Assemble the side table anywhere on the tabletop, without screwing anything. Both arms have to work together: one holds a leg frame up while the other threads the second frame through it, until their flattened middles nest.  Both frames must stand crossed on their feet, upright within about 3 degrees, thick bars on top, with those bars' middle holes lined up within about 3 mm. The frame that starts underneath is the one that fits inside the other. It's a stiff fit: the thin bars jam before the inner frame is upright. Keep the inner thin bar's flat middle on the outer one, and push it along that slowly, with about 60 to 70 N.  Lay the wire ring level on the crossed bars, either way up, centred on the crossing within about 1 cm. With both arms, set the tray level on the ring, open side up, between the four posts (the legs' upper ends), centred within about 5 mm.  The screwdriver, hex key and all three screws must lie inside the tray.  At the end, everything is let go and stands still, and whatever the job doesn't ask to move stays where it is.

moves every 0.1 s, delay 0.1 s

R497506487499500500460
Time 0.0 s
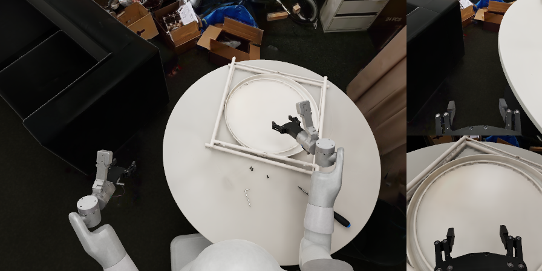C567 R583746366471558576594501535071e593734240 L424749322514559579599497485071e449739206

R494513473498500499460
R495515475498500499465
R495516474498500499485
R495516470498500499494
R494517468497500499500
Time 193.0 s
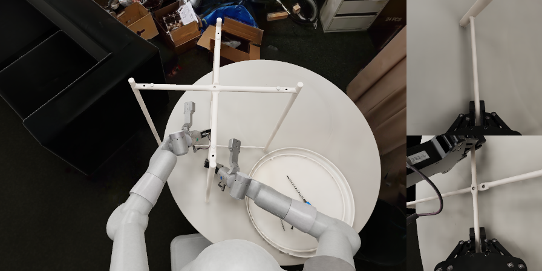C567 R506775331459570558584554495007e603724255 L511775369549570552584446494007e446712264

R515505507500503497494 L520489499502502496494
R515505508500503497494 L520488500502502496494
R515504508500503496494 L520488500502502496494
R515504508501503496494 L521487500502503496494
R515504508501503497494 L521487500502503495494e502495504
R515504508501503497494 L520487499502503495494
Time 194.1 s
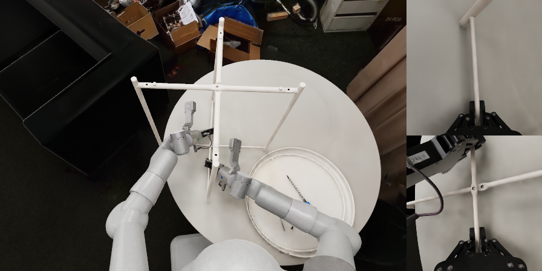C567 R506775332459570558584553495007e604723255 L512775369549570553584446494007e446711265

R513504507500503497494 L519487499502503495494
R513504507501503497494 L519487499501503495494
R513504507501503497494 L519487499501503495494
R513504507500503497494 L518487499501502496494
R513504507500503497494 L518487499502502496494
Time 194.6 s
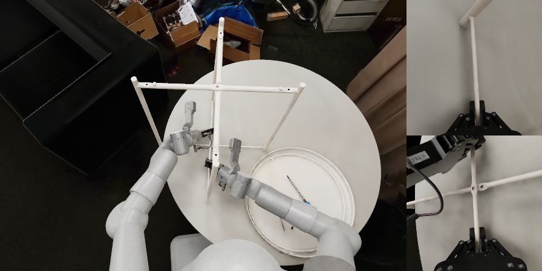C567 R506775332459570558584553495007e604723255 L512775369549570552584446494007e446711265

R513504507500503497494 L519487499502503495494
R513504507501503497494 L519487499502503495494
R513504507501503497494 L519487499502503495494
R513504507500503497494 L518487499501502496494
R500500500500500500494 L500500500500500500494
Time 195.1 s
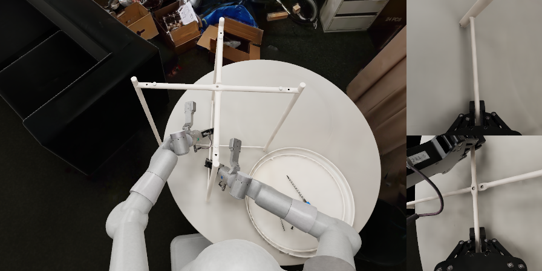C567 R506775332459570558584553494007e604723255 L512775369549570553584446494007e446711265

hold
L502498500
L502498500
L502498500
L502498500
L502498500
R502500501 L502499500
R502500501 L502499500
R504502501 L504499499
R506504501500501499494 L506499498
R507506501499501498494 L508498498500501499494
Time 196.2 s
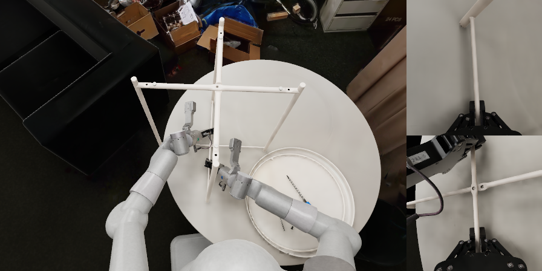C567 R506775332459570558584554495007e604723254 L512775369549570553584446494007e446711265

R509507502499502497494 L510498498
R511507502499502497494 L512497498500502498494
R512508503499502497494 L514495497500502497494
R513507504499502497494 L514495498501502497494
R514507505499503496494 L515494498501502497494
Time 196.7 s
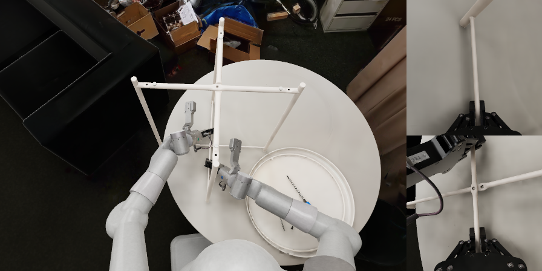C567 R506775332459570558584554495007e604723254 L512775369549570552584446494007e446711265

R515506506500503496494 L515493499501502497494
R516506507500503496494 L515493500501501497494
R517505507500503496494 L515492500501501497494
R517505508500503496494 L516491500501502497494
R516505508500503496494 L516491500501502497494
R516505508501503496494 L516490500501502497494
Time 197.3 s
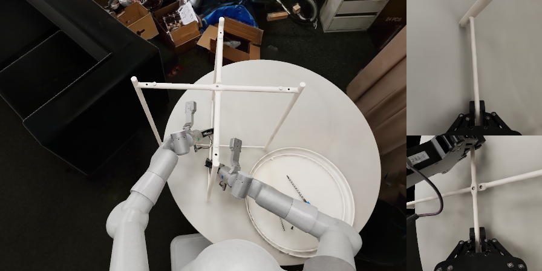C567 R507775332459571558584554494007e604723254 L512775369549570552584446494007e447711265

R516505507501503497494 L515491500501502497494
R516505507500503497494 L515491499502502497494
R516505507500503497494 L515490499502502497494
R515505507500503496494 L515491499501502497494
R515505507500503496494 L515491499501502497494
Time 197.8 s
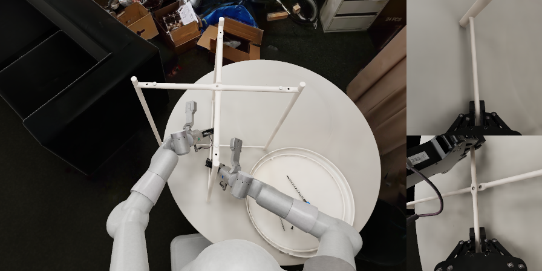C567 R507775332459570558584554494007e604723254 L513775369549570553584446494007e447711265

R515505507501503496494 L515491499501502497494
R515505507501503496494 L515491499501502497494
R515505507500504497494 L515491499501502497494
R515505507500504497494 L515491499501502497494
R515505507500503497494 L515491499501502497494
R515505507500503496494 L515491499501502497494e501496503
R515505507500503496494 L515491499501502497494e501496503
R515505507500503497494 L515491499501502497494
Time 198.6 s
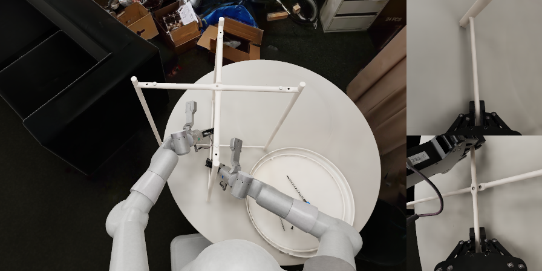C567 R507775332459571558584554494007e604723254 L513775369549570553584446494007e446710266

R515505507500503497494 L515490499501502497494
R515505507500503497494 L515490499501502497494
R515505507500503496494 L514491499501502497494
R515505507501503496494 L514491499501502497494
R516505507501503497494 L515491499501501497494
R517505507500503497494 L516491499501501497494
R518505507500503496494 L517491499501502496494
R518505507500504496494 L517491499501502496494
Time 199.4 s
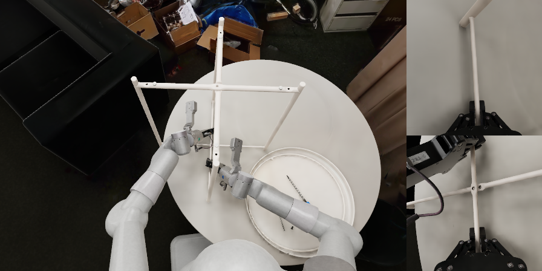C567 R507775332459570558584554495007e605723254 L513775369548570553584446494007e446710266

R518505507500504496494 L517491499501502497494
R518505507500503496494 L517491499501502497494
R518505507501503497494 L517491499501502497494
R518505507501503497494 L517491499501502497494
R518505507500504496494 L516491499501502497494
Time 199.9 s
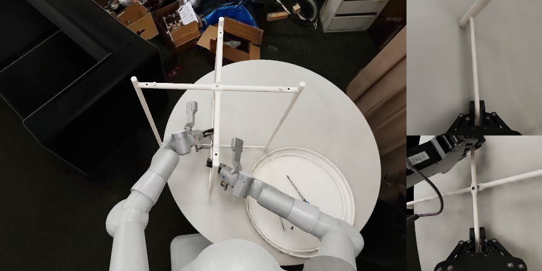C567 R508775332459570558584554495007e605723254 L514775369549570553584446494007e447710266

R517505507500504496494 L516491499501502497494
R516505507500503497494 L514491499501501497494
R500500500500500500494 L500500500500500500494
L500500500
R496501502 L496498501
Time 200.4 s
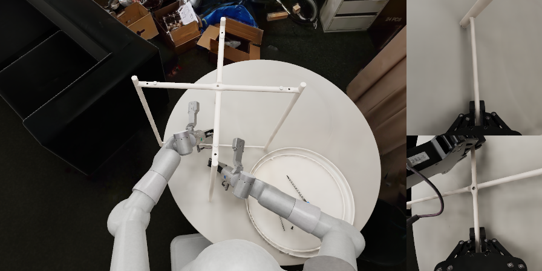C567 R510775332460571558585553493007e606723254 L516775369550569552583445493007e448710266

R496501502 L495499501
R497501502e497501502 L497499501
hold
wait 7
R500499502500500501494 L499497501501500501494
R500497502501500503494 L498495501501500503494
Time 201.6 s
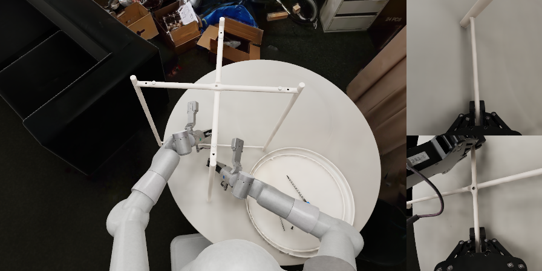C567 R509775332460571558584553493007e605723254 L515775369550569552583445493007e447710266

R501496503501500504494 L500494502501500504494
R502494504501501503494 L502492504501500503494
R505493507502501503494 L505492506501500503494
R507492509502501503494 L506491508
R509493510502502502494 L508491510
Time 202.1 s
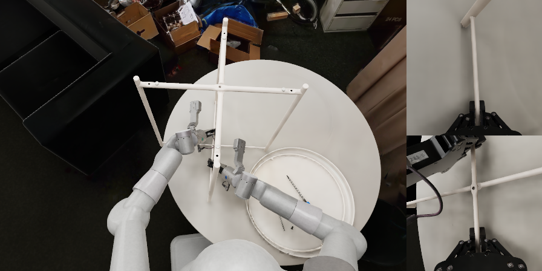C567 R509775332456569557582558494007e607722253 L516775369546572552587450493007e448709267

R509494511502501502494 L507493510501499501494
R509494511 L507494510
R509495511 L507495510
R509496511502502500494 L507496510
R509497511 L507496511
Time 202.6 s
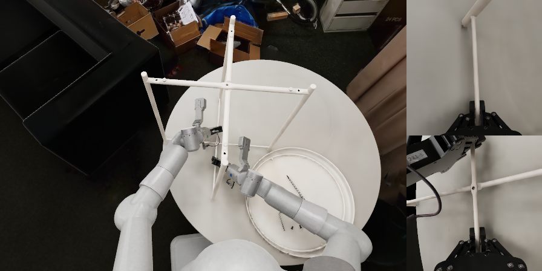C567 R513775334455568558580559493007e610721252 L520775371545573552587452493007e454707269

R508499511 L506497510501499498494
R508500510502501499494 L505499510501499497494
R506500508 L503498507501499498516
R503499505 L500497505501499500516
R501499504 L498498503501499500513
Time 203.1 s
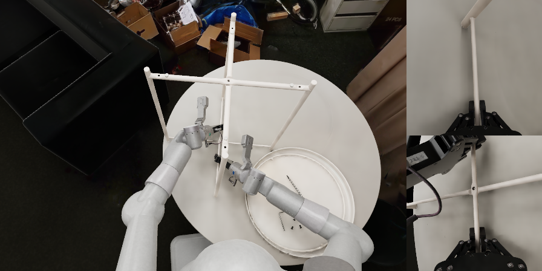C567 R516775337456567559581559493007e611720252 L523775374547571552586449492014e459705271

R501499503 L495502502
R501499503 L494503501
R501499503 L494504501
R501499503 L495504501e499497502
R501499503 L489493492
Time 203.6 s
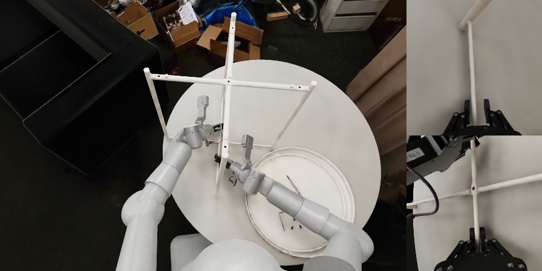C567 R516775337456567560581559493007e611720252 L524774374547571553585448492022e458705271

R501499503 L481480485
R501499503 L484481484
R501499503 L485484481501501501500
R501499503 L483483477502501502500
R501499503 L480483475502501502500
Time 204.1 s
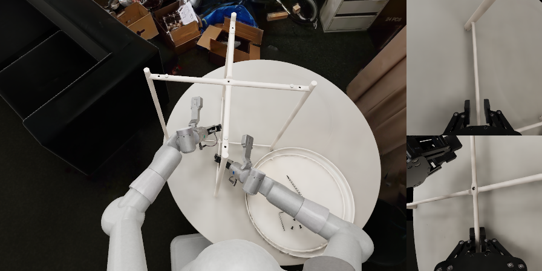C567 R516775337456567560581559493007e611720252 L515765367545571554587451491022e443707266

R501499503 L489491484
R501496508501503500494 L489493483501501501500
R502494513501506500494 L484491476502501503500
R502491516502507501494 L478489472503501504500
R500492511502504501494 L489495481
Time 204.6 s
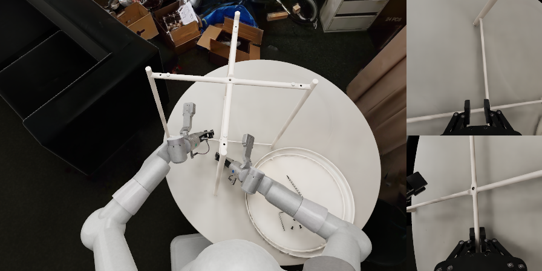C567 R517775339460568562580558488007e609721252 L507758357543570557589456488022e429708259

R499492513502504501494 L489496481502501502500
R499492519503507502494 L484494474504502504500
R500492523503509503494 L479494470504502505500
R498492515502505502494 L489499480502501503500
R497493514502505502494 L489500479502501503500
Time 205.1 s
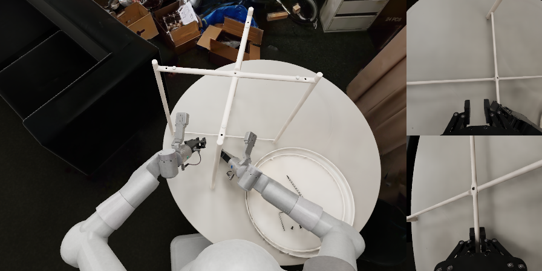C567 R519775345466567566578559480007e606723253 L498754347539569561591463483022e417707250

R498492518503508502494 L484498472504502505500
R499493522503509502494 L479499467505502507500
R497493515502505502494 L490502478502502504500e487500482
R498493515502505502494 L490503478502502503500e488499482
R499493518503507502494 L485499472504502505500
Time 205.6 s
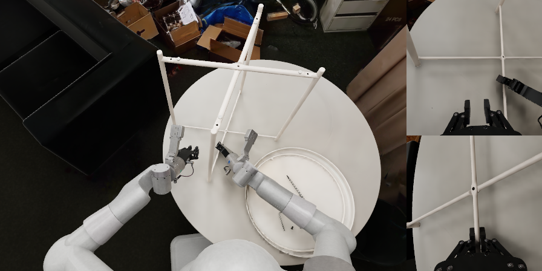C567 R520775352473565571574561472007e601725255 L491751337535567566594473478022e409705240

R500493521503509502494 L481500466505502506500
R498493514502506502494 L490503477502501503500
R498493514502505502494 L490505476502502504500
R499493518502507502494 L485502471505502506500
R500493521502509502494 L481503464505502507500
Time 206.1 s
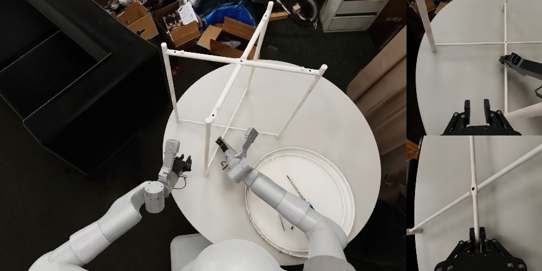C567 R521775358480564575569563465007e595726257 L483749325530562572595486473022e401701230

R498493514502506502494 L490505476501502504500
R498493515502506502494 L489506476501502504500
R499493520503508502494 L485503471505502506500
R500493520503508502494 L485505469504502505500
R500493523503510503494 L493507480
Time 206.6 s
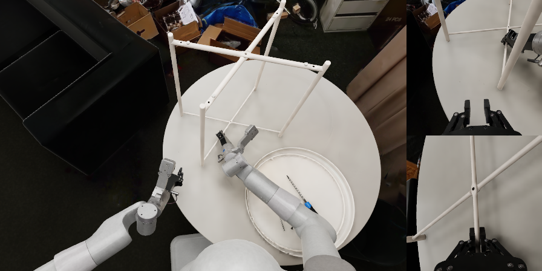C567 R523775366490562578562565457007e587727260 L475748313526557578595500469022e395694219

R500493527503512503494 L499506491
R500494529503513503494 L502504496
R499494528502513503494 L501504496
R499494528502513503494 L501504496
R499494528502513503494 L501504496
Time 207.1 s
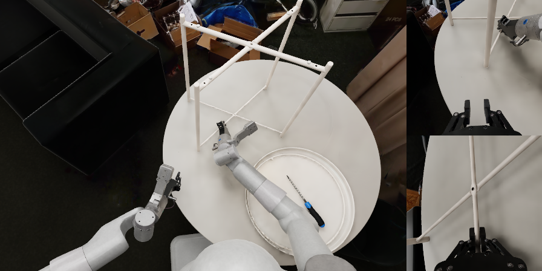C567 R525775378505559580549568446007e574725266 L474748310526557578595501468022e393691216

R498498524502512503494 L501503497
R497501519502510503494 L501502499
R495502511501505502494
R496502501496498499494
R498502495492492497494
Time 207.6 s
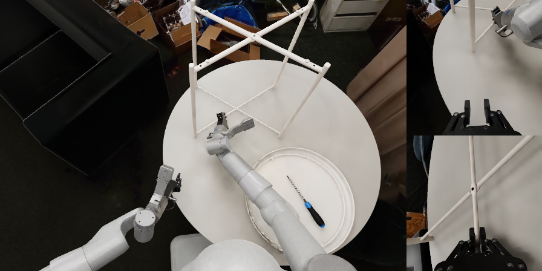C567 R526775388516557580539571441007e561719271 L474749310526558577595500468022e393691216

R500502493491490496494e523496507
R501502493492490495494e522494508
R502502494492489493494
R503502494492490493494
R503502494494490494494
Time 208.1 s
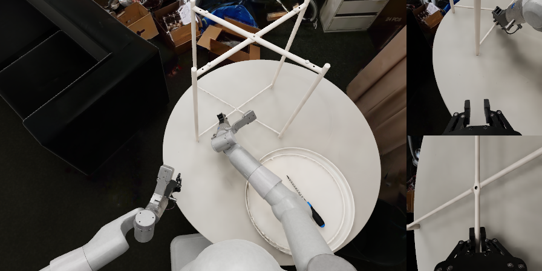C567 R527775385509567574555558440008e570717274 L474749310526558577595500468022e393691216

R503502494495490495493
R502502495496493496493
R502502495499493499493
R502501495500490501493
R502502495501491501493
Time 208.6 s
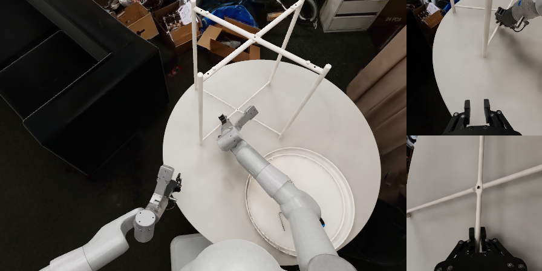C567 R529775383502571571566552446008e576716275 L474749310526558577595500468022e393691216

R500502496501495500493
R497502497
R496501498
R496501498
R496502498
R496502498
R496502498
R496501498
R496501498
R496502498
R496502498
R496501498
R496502498
R497502497499495500493
R498502495499490500493
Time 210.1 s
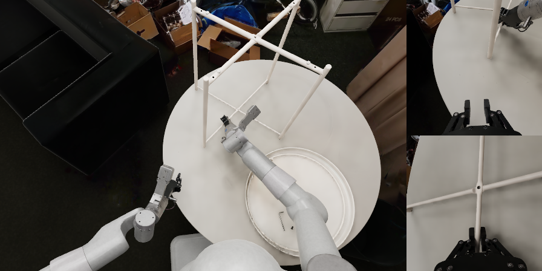C567 R530775383497570571569553451008e582717273 L474749310526558577595500468022e393691216

R499502494500489500493
R500502494500489500493
R498502495500493500493
R498502497
R496502497
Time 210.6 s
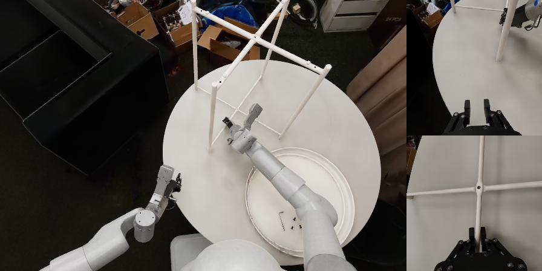C567 R531775381488570570575553461008e588716272 L474749310526558577595500468022e393691216

R496502497
R496502497
R496502498
R496502498
R496502498
R496502498
R496502498
R496502498
R496502498
R496502498
R496502498500499500515
R496502498500499500515
R496501498500499500512
R496496501
R496496501
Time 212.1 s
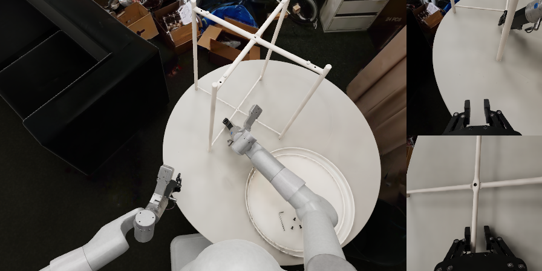C567 R531777380488571570576552460021e588717272 L474749310526558577595500468022e393691216

R496496501
R497496501
R500486491
R503477480
R506479480
